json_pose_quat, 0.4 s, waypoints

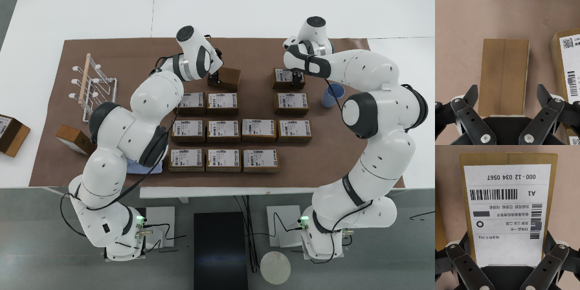R 642 -340 31, -1 2 -100, 100 -1 -1, 85. L 631 0 89, 18 -36 -92, -96 13 -24, 88. Camera -140 10 1135, 37 1 -93, -1 -100 -1
{"right": {"position": [0.642, -0.340, 0.031], "rotation": [0.011, -0.712, -0.702, -0.004], "gripper": 0.085}, "left": {"position": [0.631, 0.000, 0.089], "rotation": [0.047, 0.631, -0.749, 0.198], "gripper": 0.088}}

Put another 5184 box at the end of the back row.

{"right": {"position": [0.638, -0.341, 0.028], "rotation": [0.010, -0.712, -0.703, -0.003], "gripper": 0.044}, "left": {"position": [0.638, -0.005, 0.079], "rotation": [0.040, 0.628, -0.752, 0.195]}}
